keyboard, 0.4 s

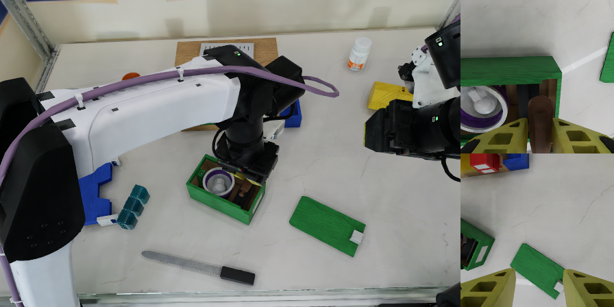R 215 409 280, -22 87 44, 97 24 -1, 33. L 11 521 283, 7 100 -2, 89 -7 -46, 15. Camera 619, -4 84 54, 100 5 0

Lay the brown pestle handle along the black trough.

R> x1 L> d1 x15
